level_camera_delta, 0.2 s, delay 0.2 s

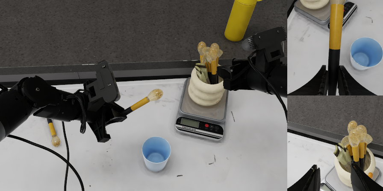R 193 460 410, -44 54 72, 88 11 46, 38. L -57 533 332, 63 72 28, 31 9 -95, 12. Camera 717, 0 81 59, 100 0 0

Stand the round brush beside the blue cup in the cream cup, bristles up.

R436478457497489523501 L511463542508493481488
